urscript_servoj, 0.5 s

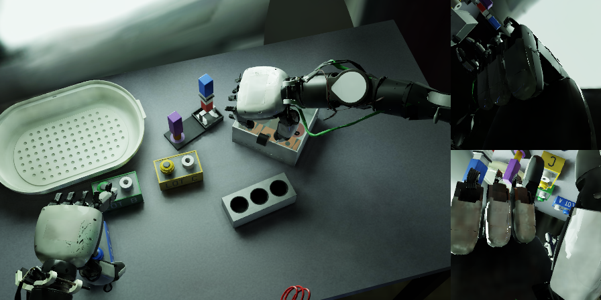R joints -16 -65 70 -129 12 48, 483 -101 103, -29 31 -91, -71 -70 -1, 41, tips 42 105 69, 45 39 75, 24 75 5, 38 73 -10, 51 70 -25. L joints 84 -40 43 -17 -86 56, 369 223 139, 13 -77 -63, 87 -21 44, 96, tips 28 -131 77, 29 -6 81, 22 -73 12, 37 -72 -1, 51 -71 -14. Camera -18 164 1008, 46 -17 -87, -35 -94 0
servoj([-0.2760, -1.1369, 1.2216, -2.2487, 0.2139, 0.8379]) # right
rq_move(150) # right
set_thumb([0.042, 0.105, 0.069]) # right
set_index([0.045, 0.039, 0.075]) # right
set_middle([0.024, 0.075, 0.005]) # right
set_ring([0.038, 0.073, -0.010]) # right
set_little([0.051, 0.070, -0.025]) # right
servoj([1.4721, -0.6978, 0.7486, -0.2942, -1.5080, 0.9791]) # left
rq_move(0) # left
set_thumb([0.028, -0.131, 0.077]) # left
set_index([0.029, -0.006, 0.081]) # left
set_middle([0.022, -0.073, 0.012]) # left
set_ring([0.037, -0.072, -0.001]) # left
set_little([0.051, -0.071, -0.014]) # left

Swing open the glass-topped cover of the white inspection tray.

servoj([-0.3363, -1.1684, 1.2594, -2.0324, 0.1938, 0.6272]) # right
rq_move(158) # right
